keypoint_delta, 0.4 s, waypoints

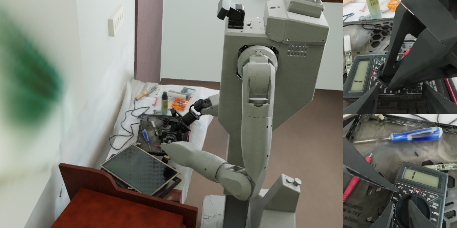R 4 1273 1688, -74 66 -16, -19 1 98, 18. L 6 1276 1665, 8 42 90, 99 8 -13, 52. Camera 1339, 0 56 83, 100 0 0

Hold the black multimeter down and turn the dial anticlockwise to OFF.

R500492504501502501500500510 L500500500506504497497506499
